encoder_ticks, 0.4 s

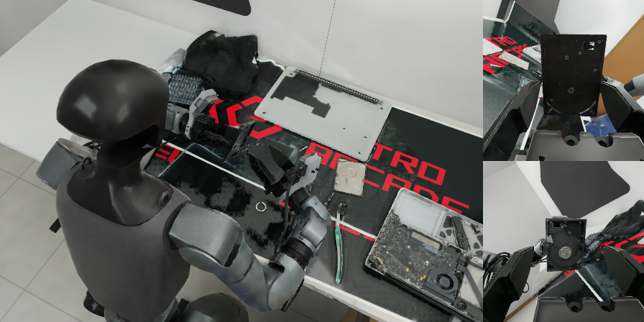R joints -20 -26 -10 7 52 28 75, 274 -105 143, 38 88 28, 80 -17 -57, 82. L joints -45 24 -14 15 -47 41 -66, 281 -31 134, -1 -99 10, -83 6 56, 70. Camera -205 -305 864, 50 26 -82, 47 -88 0
1825,1753,1929,2130,2642,2371,2901,82,1535,2324,1885,2215,1514,2512,1300,70

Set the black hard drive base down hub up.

1799,1767,1941,2145,2645,2362,2915,82,1521,2293,1875,2246,1518,2487,1285,59
